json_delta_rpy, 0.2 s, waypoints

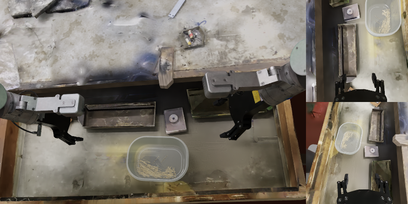R 393 -30 139, -11 59 -80, 98 18 0, 70. L 394 331 89, 10 -42 -90, -99 -3 -10, 70. Camera 145 1 845, 37 17 -91, 6 -99 -16

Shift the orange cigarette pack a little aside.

{"right": {"position": {"x": 0.0, "y": 0.0, "z": -0.1}, "rotation": {"roll": -0.1, "pitch": 0.0, "yaw": 0.0}}, "left": {"position": {"x": 0.4, "y": 4.4, "z": -5.4}, "rotation": {"roll": 2.5, "pitch": -0.6, "yaw": -2.4}, "grip": 1.00}}
